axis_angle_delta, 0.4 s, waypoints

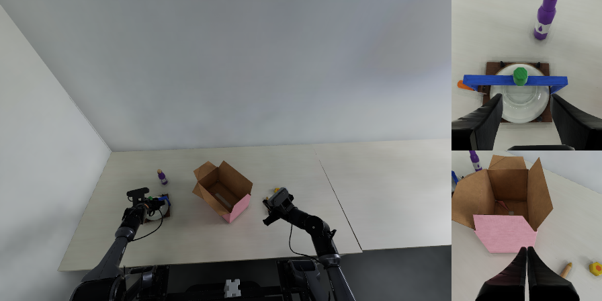R 232 -187 257, 62 49 -61, 63 -78 2, 0. L 292 347 150, 56 12 -82, 23 -97 2, 54. Camera -76 10 987, 64 -4 -77, -4 -100 2

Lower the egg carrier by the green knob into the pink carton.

right position: -0.5 0.3 -0.1; rotation: 0.58 0.30 0.75 1.0
left position: 0.8 0.9 0.6; rotation: 0.55 -0.82 0.17 3.1; gripper: 5.4
